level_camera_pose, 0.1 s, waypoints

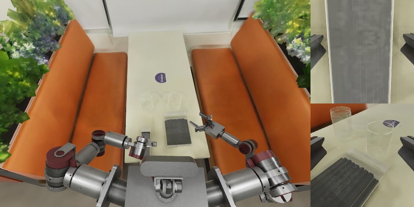R 253 1044 554, -62 33 71, 75 0 66, 82. L -74 1239 435, 0 97 26, 100 0 0, 82. Camera 1257, 0 84 54, 100 1 0
R563761388438533571575500566082 L481810359500597526600500500082

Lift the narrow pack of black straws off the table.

R563761388437533570575500567082 L481810359499597525600501500082
